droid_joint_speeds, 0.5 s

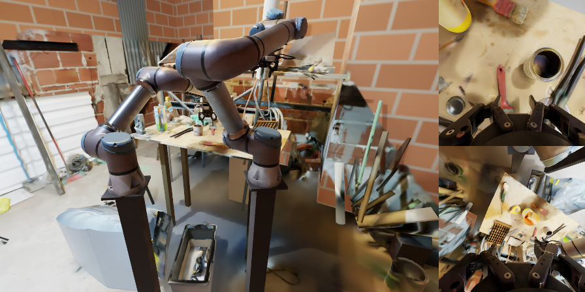R joints 44 -126 110 -94 -69 -40, 376 -364 1341, 48 1 -88, 2 100 3, 87. L joints 53 -36 53 -106 -90 -27, 734 -80 963, 0 0 -100, 16 99 0, 70. Camera -806 -23 1443, 92 -9 -39, -10 -100 -1

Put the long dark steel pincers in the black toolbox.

[0.00, 0.00, 0.00, 0.00, 0.00, 0.00, 0.01, 0.06, -0.03, 0.05, -0.02, 0.00, 0.23, 0.20]
